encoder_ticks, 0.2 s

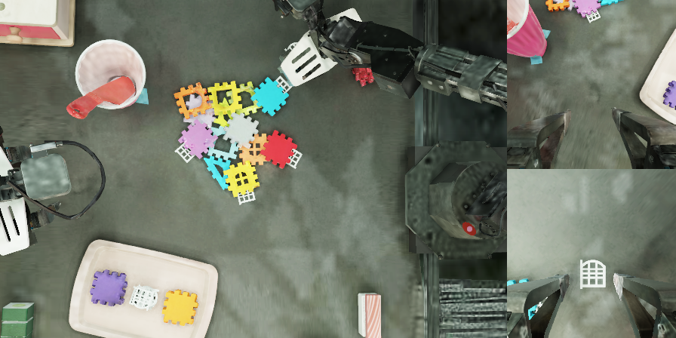R joints -41 12 37 -6 24 15, 254 -186 12, 22 19 -96, 64 -77 -1, 48. L joints -2 -24 56 12 37 -28, 20 204 105, 11 -37 -92, -95 -30 1, 51. Camera 13 3 840, 4 -13 -99, 0 -99 13
1580,2183,2467,1978,2322,2220,48,2028,1772,2685,2185,2463,1729,51

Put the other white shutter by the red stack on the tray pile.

1579,2186,2476,1976,2311,2223,43,2028,1772,2685,2185,2464,1729,51
